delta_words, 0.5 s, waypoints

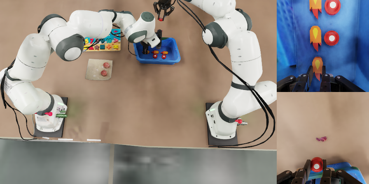R 149 1058 851, -11 94 -33, 95 0 -31, 29. L 46 1169 666, 0 100 -1, -5 -1 -100, 21. Camera 1190, 0 95 30, 100 0 0

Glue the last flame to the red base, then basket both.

R right 5 away 5 tipaway 0 close 28 L left 1 up 3 tipaway 0 open 11
